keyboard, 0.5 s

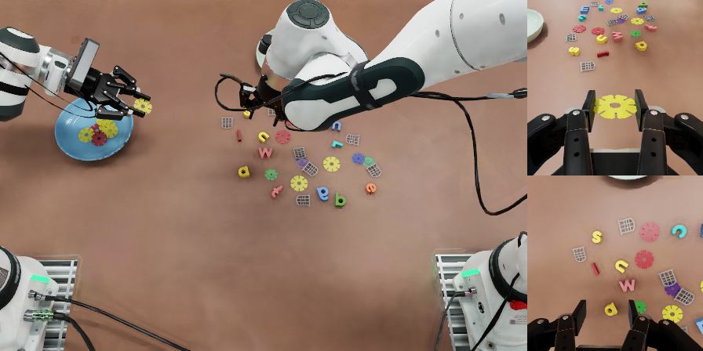R 5 933 575, -20 98 4, 95 20 -22, 55. L -283 954 619, 87 46 -16, -18 -1 -98, 41. Camera 1083, 0 91 42, 100 0 0

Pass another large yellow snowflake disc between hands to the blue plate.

R> d63 f25 s15 k1 l4 x1 L> a60 f21 s3 i1 j3 x40
